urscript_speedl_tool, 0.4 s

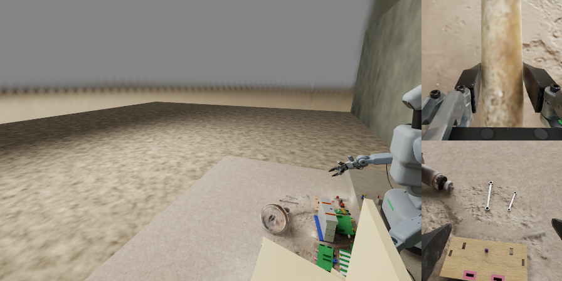R 1144 876 1863, -80 56 19, 23 0 97, 101. L 816 1136 945, -49 87 -2, -2 1 100, 40. Camera 1219, 0 28 96, 100 0 0

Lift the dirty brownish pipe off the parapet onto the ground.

speedl(in_tool([0.000, 0.000, 0.000, 0.00, 0.00, 0.00]), a=5) # right
rq_move(0) # right
speedl(in_tool([-0.005, -0.026, 0.017, 0.06, 0.00, -0.09]), a=5) # left
rq_move(255) # left
